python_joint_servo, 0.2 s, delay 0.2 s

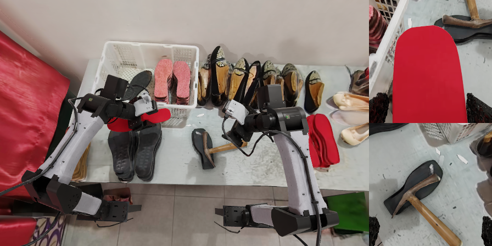R joints 9 89 98 -80 -24 -50, 306 -189 261, 23 46 -86, 89 -46 0, 94. L joints -17 97 93 -61 35 51, 346 107 224, 17 -64 -75, -97 -24 -1, 69. Camera 39 -24 916, 38 0 -92, 4 -100 1
right.servo_j([0.157, 1.547, 1.718, -1.401, -0.426, -0.871])
right.gripper.move(0.094)
left.servo_j([-0.289, 1.687, 1.616, -1.056, 0.609, 0.891])
left.gripper.move(0.069)

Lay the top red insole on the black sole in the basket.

left.servo_j([-0.158, 1.760, 1.778, -1.110, 0.598, 0.805])
left.gripper.move(0.065)
